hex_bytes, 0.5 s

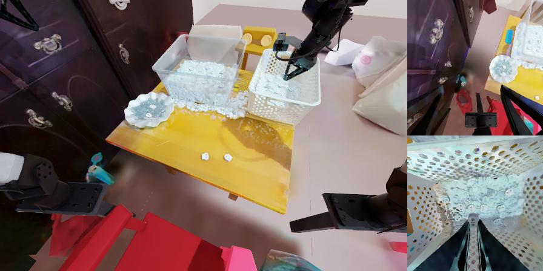R 285 311 480, -25 96 10, 46 3 89, 15. L -425 106 385, 1 87 50, 100 2 -5, 98. Camera 424, -3 81 59, 100 3 0

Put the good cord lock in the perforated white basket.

72989896680D856797E59800800800800800800000
